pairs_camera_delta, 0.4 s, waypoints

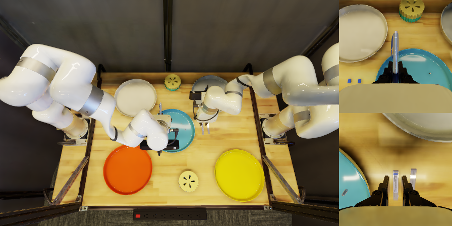R 187 53 1030, -1 45 89, 100 0 1, 19. L -45 17 942, -1 -28 96, 100 0 1, 10. Camera 1015, 0 -37 -93

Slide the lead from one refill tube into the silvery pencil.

R: position x=+0 y=+9 z=+24 rotation rx=+0.0 ry=+0.2 rz=+0.0 grip=+1 | L: rotation rx=+0.0 ry=+0.0 rz=+0.0 grip=-6
